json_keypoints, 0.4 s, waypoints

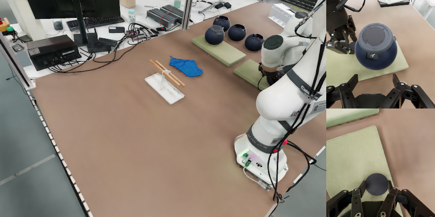R 263 -36 43, 0 0 -100, -23 -97 0, 62. L 181 116 97, -10 -58 -81, -99 17 0, 88. Camera -35 1135 764, 46 -46 -76, -63 -77 9
{"right": {"points": [263.6, -36.3, 163.5, 272.9, 4.0, 43.5, 253.6, -76.2, 43.5]}, "left": {"points": [193.1, 185.6, 194.3, 127.8, 125.3, 97.1, 234.7, 107.2, 96.9]}}

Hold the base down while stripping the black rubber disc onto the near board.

{"right": {"points": [263.7, -35.6, 162.7, 275.1, 11.2, 42.7, 252.8, -82.0, 42.6]}, "left": {"points": [194.1, 186.4, 193.7, 128.1, 125.7, 97.3, 234.9, 107.4, 96.5]}}
